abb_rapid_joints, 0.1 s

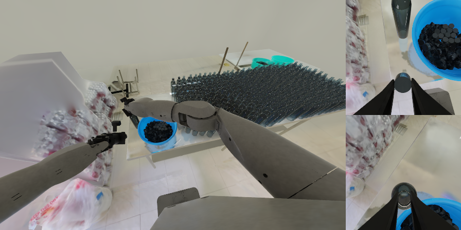R joints -73 8 96 43 -98 -35 -23, 749 285 258, 50 33 -80, 55 -83 0, 20. L joints 57 77 -86 -118 100 24 -36, 528 314 266, 58 -9 -81, -17 -99 -1, 27. Torso joints -41. Base. Head -11 51. Camera 168 46 853, 62 -12 -77, -20 -98 -1
T_ROB_R: MoveAbsJ [-72.5,7.8,95.7,42.7,-98.5,-35.3,-22.8], vmax, fine, tool0;
T_ROB_R: g_MoveTo 20.2;
T_ROB_L: MoveAbsJ [57.4,76.6,-86.3,-117.8,99.7,24.2,-36.4], vmax, fine, tool0;
T_ROB_L: g_MoveTo 26.7;
Set_torso [-41.3];
Set_base [0.0,0.0,0.0];
Set_head [-11.3,50.5];

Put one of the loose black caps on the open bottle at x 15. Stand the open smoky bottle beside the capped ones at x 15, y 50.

T_ROB_R: MoveAbsJ [-71.6,8.6,96.5,40.7,-97.7,-34.4,-21.4], vmax, fine, tool0;
T_ROB_R: g_MoveTo 9.0;
T_ROB_L: g_MoveTo 14.5;
